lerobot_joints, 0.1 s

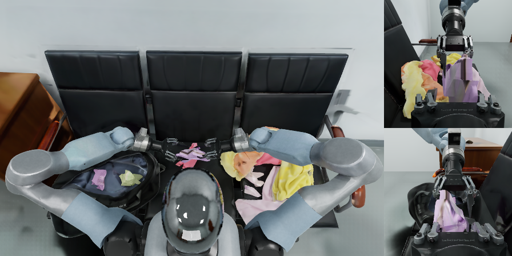R joints -95 -51 46 114 100 26 -41, 381 4 338, -1 92 -40, 100 1 0, 41. L joints 101 34 -55 -111 -88 -15 45, 386 38 321, 1 -93 -38, -100 -1 0, 63. Camera -110 -7 1231, 57 3 -82, 4 -100 -1
{"right_j1.pos": -94.5, "right_j2.pos": -51.3, "right_j3.pos": 46.0, "right_j4.pos": 114.1, "right_j5.pos": 100.3, "right_j6.pos": 26.1, "right_j7.pos": -40.6, "right_grip.pos": 40, "left_j1.pos": 100.5, "left_j2.pos": 34.1, "left_j3.pos": -54.7, "left_j4.pos": -111.3, "left_j5.pos": -88.1, "left_j6.pos": -15.0, "left_j7.pos": 44.9, "left_grip.pos": 60}

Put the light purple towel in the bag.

{"right_j1.pos": -94.5, "right_j2.pos": -51.3, "right_j3.pos": 46.0, "right_j4.pos": 114.1, "right_j5.pos": 100.3, "right_j6.pos": 26.1, "right_j7.pos": -40.6, "right_grip.pos": 2, "left_j1.pos": 100.4, "left_j2.pos": 34.3, "left_j3.pos": -54.8, "left_j4.pos": -111.6, "left_j5.pos": -88.1, "left_j6.pos": -15.0, "left_j7.pos": 45.0, "left_grip.pos": 21}
